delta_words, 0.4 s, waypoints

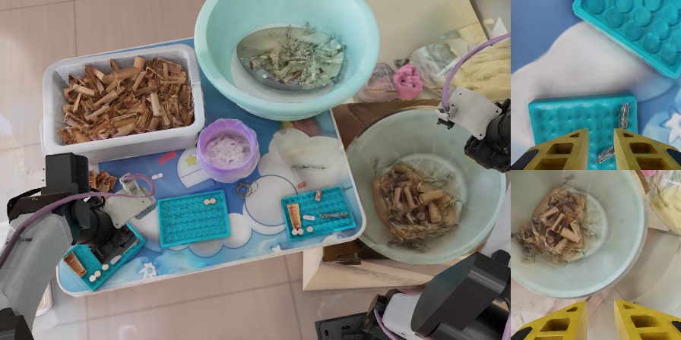R 365 656 319, 12 94 31, 57 -32 76, 17. L -244 814 212, 18 97 16, 69 0 -72, 17. Camera 857, 0 92 38, 100 0 0

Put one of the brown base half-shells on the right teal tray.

R right 0 tipaway 0 open 1 L left 30 up 16 away 36 tipaway 13 ccw 26 tipright 9 open 19
